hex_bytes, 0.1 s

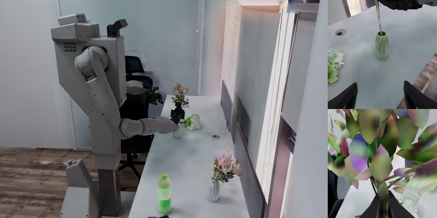R 123 737 2038, 25 -24 94, 97 9 -24, 9. L -38 766 2233, 54 41 -74, -81 -1 -59, 58. Camera 980, 0 34 94, 100 0 0

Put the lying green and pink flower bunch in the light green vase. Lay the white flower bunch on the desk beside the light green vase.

76D7E87D280A80E7D0FFF80080080080080080054C
